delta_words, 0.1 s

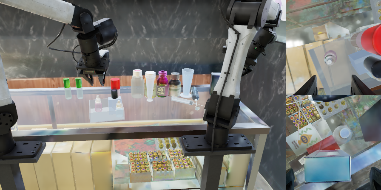R 370 274 869, -39 90 17, 40 1 91, 81. L -167 279 788, 4 93 36, 99 1 -15, 38. Camera 409, 0 39 92, 100 0 0

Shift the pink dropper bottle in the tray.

R right 0 open 1 L left 1 down 9 away 8 tipaway 3 cw 3 tipright 1 open 1
